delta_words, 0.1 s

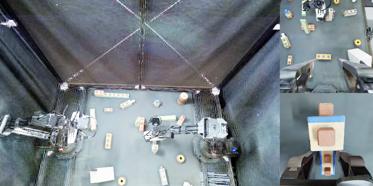R 121 1224 256, 0 100 -1, -100 0 2, 46. L -243 916 230, 56 83 -1, -1 -1 -100, 49. Camera 1246, 2 90 44, 100 -2 0

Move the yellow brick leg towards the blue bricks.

R left 1 up 25 away 1 tipaway 0 open 1 L right 15 down 24 away 1 tipnear 5 ccw 8 tipleft 4 open 3
